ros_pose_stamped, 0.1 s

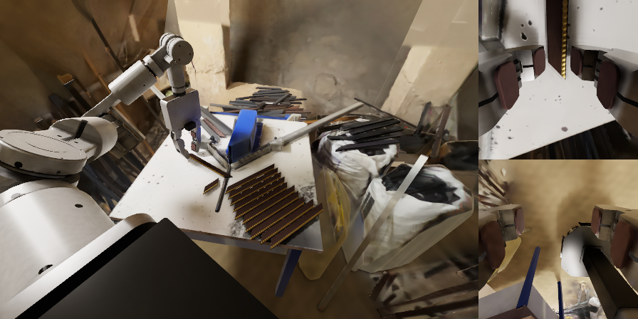R 360 -454 226, -4 -1 -100, -100 -4 4, 101. L 475 677 116, -1 0 -100, -100 0 1, 45. Base. Head 39 41. Camera 46 37 725, 58 47 -66, 63 -78 0
right_pose: {position: {x: 0.3602, y: -0.4535, z: 0.2258}, orientation: {x: 0.723, y: -0.691, z: -0.012, w: 0.019}}
right_gripper: {position: 0.1010}
left_pose: {position: {x: 0.4750, y: 0.6769, z: 0.1161}, orientation: {x: 0.708, y: -0.706, z: -0.002, w: 0.004}}
left_gripper: {position: 0.0450}
base: {forward: 0.0000, left: 0.0000, turn_left: 0.000}
head: {pan: 0.678, tilt: 0.720}

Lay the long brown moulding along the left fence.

left_pose: {position: {x: 0.4743, y: 0.6719, z: 0.1189}, orientation: {x: 0.708, y: -0.706, z: 0.000, w: 0.003}}
left_gripper: {position: 0.0445}
